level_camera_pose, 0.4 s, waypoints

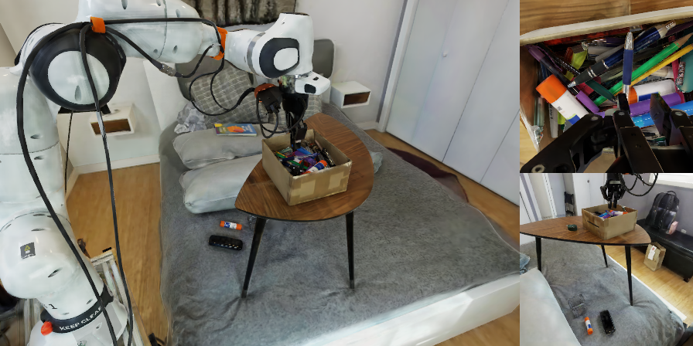R 104 417 736, 6 100 1, -20 1 98, 21. Camera 552, -1 58 81, 100 1 0
R526604434506600501480501598021

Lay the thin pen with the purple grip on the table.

R528615433507600501481500598022
